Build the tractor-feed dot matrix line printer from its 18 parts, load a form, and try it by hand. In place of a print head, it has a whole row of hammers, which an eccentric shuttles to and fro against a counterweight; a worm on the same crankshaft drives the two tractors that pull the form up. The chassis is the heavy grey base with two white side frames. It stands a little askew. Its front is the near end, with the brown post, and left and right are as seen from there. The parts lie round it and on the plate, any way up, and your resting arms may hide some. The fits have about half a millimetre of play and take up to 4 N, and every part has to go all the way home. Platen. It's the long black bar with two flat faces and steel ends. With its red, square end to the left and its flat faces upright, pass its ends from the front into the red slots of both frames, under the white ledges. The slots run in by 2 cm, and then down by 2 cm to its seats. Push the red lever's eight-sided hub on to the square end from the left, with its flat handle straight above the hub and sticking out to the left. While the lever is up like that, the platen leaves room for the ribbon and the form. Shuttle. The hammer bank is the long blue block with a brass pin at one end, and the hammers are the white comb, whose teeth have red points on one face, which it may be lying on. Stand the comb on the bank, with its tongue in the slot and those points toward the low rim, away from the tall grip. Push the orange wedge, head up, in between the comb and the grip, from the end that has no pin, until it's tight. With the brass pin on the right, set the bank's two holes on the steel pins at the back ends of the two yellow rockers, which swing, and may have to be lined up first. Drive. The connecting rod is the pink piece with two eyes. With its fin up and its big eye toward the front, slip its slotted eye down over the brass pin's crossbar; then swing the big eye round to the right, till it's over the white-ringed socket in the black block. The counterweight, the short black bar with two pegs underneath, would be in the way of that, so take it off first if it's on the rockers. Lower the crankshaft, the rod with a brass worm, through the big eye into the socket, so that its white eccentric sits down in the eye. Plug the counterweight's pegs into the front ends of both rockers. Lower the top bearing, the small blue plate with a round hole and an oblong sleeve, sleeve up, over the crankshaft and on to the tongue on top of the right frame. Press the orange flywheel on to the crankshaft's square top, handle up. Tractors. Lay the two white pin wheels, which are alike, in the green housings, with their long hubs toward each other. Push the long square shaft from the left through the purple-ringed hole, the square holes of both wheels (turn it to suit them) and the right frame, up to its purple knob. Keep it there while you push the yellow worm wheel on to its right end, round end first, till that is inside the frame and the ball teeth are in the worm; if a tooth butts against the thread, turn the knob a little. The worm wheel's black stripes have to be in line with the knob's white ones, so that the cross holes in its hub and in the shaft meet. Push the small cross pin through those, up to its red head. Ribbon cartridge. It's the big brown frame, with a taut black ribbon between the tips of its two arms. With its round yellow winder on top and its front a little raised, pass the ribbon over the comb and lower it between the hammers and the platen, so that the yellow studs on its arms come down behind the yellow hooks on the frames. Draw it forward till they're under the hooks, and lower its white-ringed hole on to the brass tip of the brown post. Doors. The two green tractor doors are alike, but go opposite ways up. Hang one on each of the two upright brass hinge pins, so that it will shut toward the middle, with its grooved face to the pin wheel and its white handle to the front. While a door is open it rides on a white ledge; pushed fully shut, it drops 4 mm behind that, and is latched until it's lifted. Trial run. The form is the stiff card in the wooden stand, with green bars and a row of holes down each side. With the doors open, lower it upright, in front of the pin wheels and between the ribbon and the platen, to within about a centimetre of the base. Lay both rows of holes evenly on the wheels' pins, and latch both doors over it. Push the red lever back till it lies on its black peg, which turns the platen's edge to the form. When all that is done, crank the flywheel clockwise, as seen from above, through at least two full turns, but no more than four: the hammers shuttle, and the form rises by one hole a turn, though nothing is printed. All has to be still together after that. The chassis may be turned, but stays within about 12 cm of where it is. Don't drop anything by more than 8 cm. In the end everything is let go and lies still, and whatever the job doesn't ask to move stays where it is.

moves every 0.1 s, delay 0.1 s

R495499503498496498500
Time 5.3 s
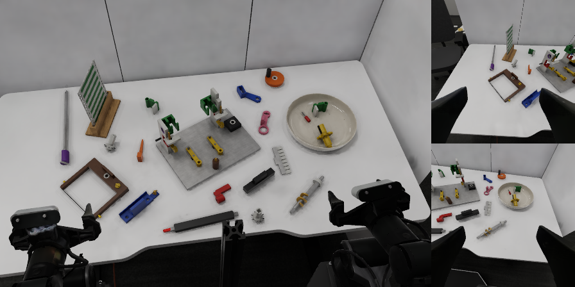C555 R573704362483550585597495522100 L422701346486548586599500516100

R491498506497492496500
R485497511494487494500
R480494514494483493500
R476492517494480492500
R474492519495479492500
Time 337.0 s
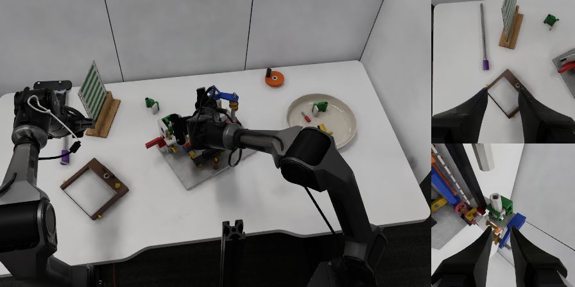C555 R496726434508561579478424561024 L412710402494593535600503508041

R536478500497512509500 L482531516490498499500
R536477499497513510500 L482534514489497499500
R537477497497513510500 L482535513489497498500
R535479496497512510500 L482534512490497498500
R536479494497512510500 L482536509490498498500
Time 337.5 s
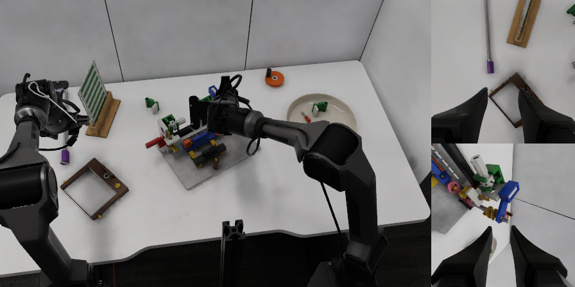C555 R509718434511566575497425566024 L404724410495597523599503512041

R536480493496513511500 L482538508490498498500
R535481493496512510500 L483536506490498498500
R536480490496513511500 L483537505490498497500
R538480488497513512500 L482538504490498497500
R533483488497511511500 L485533501491498497500
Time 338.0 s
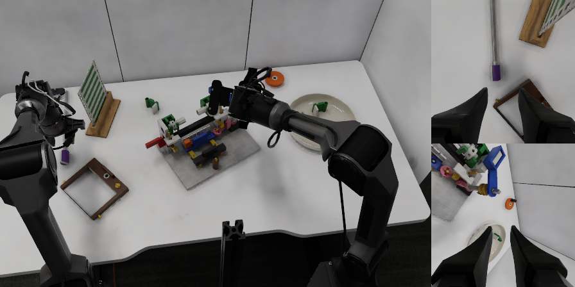C555 R521710431512571569518430569024 L397738414497599511599502514041

R534483486497512512500 L488531499492498497500
R536482484497513513500 L490528498493498497500
R530485486497511511500 L493521497494498498500
R531485483497511512500 L497513496496499498500
R532485479497512514500 L499505496497499498500
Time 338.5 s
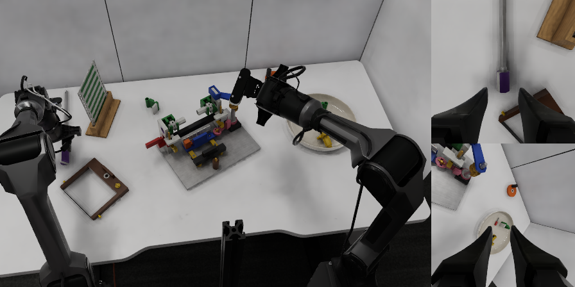C555 R534704426510575565539437567024 L392750415499600503599501517041

R527487482498510511500 L500502497
R527487480498511513500 L501502496
R529487476498512515500 L501503496
R525490480498510512500 L501503495
R524489477498510513500 L501502496
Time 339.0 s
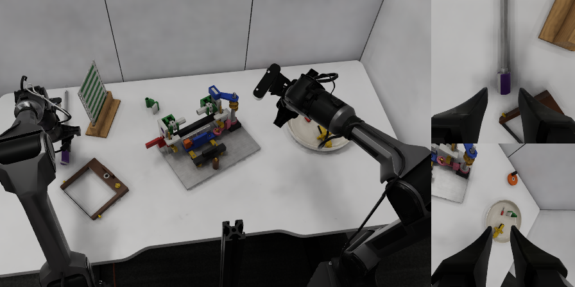C555 R545699418506579562558447562024 L392750415499600502599501517041

R526489473498511515500 L501501497
R521491478498509512500
R520491475498510514500
R521491470499511516500
R522491463499512519500
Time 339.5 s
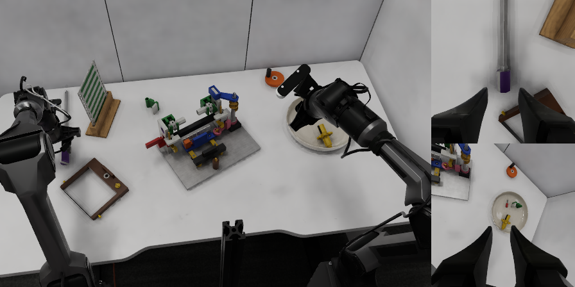C555 R553695409499580560574460554024 L392751415500600501598500517041

R521491461499512521500
R517493461500511521500
R513495464500510519500
R509496472500507514500
R506497477500506512500
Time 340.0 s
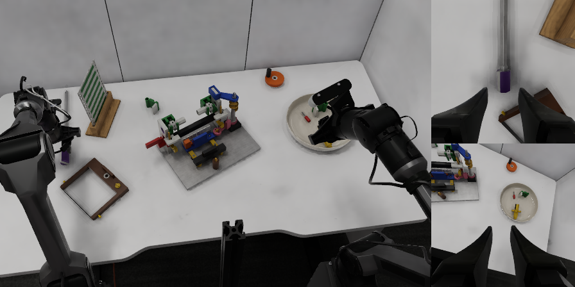C555 R561692395487578562589482541024 L392751415500600501598500517041

R504498479501506511500
R503499481501505510500
R503499484501504509500
R502499488500503507500
R501498490500502506500
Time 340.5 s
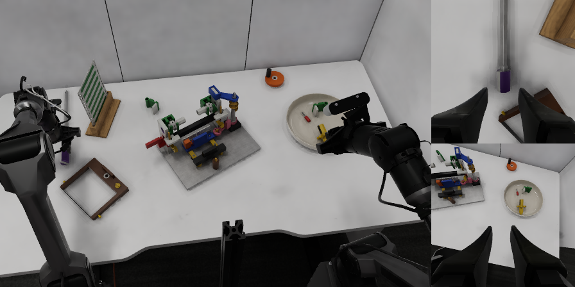C555 R563691388482575564594493534024 L392751415500600501598500517041

R500498490501502505500
R500499489501502505500
R501499489501502505500
R500499490501501505500
R499499493500500503500
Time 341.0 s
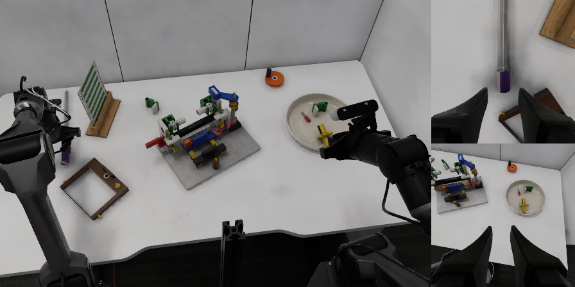C555 R563690384479572566595500530024 L392751415500600501598500517041

R499500496
R500499497
R500499498
R500499498
R500499498
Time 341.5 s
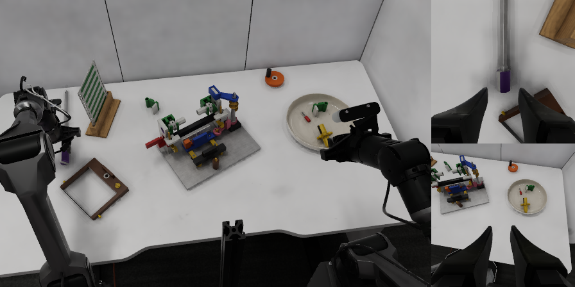C555 R563691383478572566595502530024 L392751415500600501598500517041

R500499498
hold
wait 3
L501509500
L501515500499500500500
L502516499
